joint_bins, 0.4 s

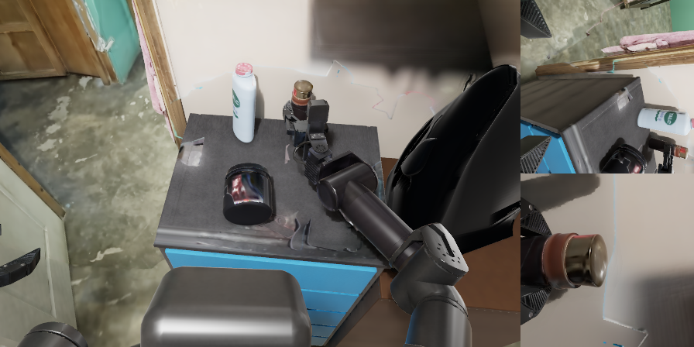R joints -60 -24 66 -66 -64 2 -25, 769 -87 112, 96 19 -20, 19 -98 -4, 54. L joints 26 24 75 -151 8 72 -87, 266 439 195, 76 -32 -57, -39 -92 1, 103. Camera 0 -48 867, 57 5 -82, 10 -100 0

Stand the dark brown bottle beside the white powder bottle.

115 142 147 146 123 124 143 32 128 128 128 128 128 128 128 255
